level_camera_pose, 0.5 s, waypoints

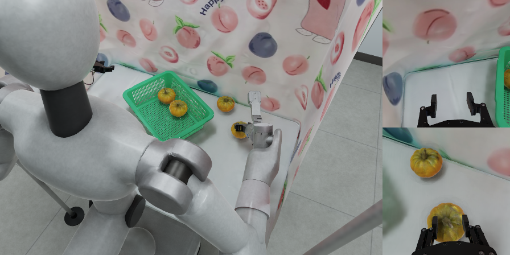R 213 886 673, -5 69 72, 100 1 5, 41. L -361 774 906, 46 52 72, 84 0 -54, 51. Camera 960, 0 80 60, 100 0 0
R553721418495569572600501505041 L410694477546552572584500446051

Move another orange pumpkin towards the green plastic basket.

R553723419494570571600501507042
